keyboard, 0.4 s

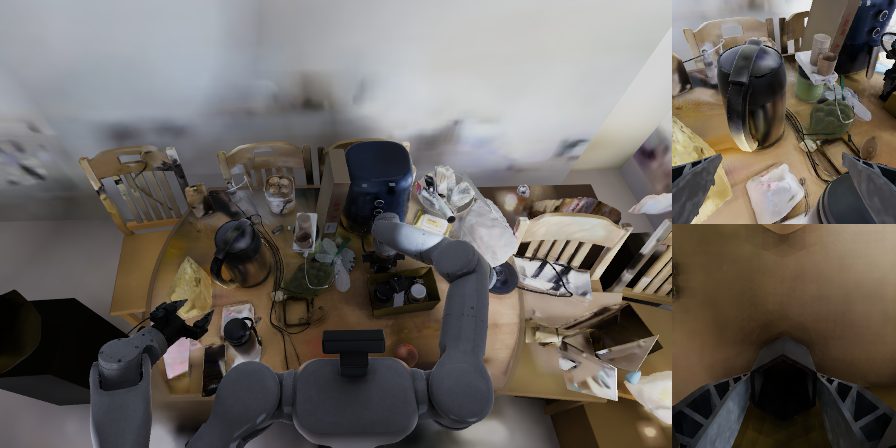R 130 1261 640, 0 100 0, 100 0 8, 38. L -388 994 395, 31 57 76, 93 -3 -36, 83. Camera 1300, -2 83 55, 100 2 0

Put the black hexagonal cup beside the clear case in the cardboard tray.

R> d10 r70 w7 x38
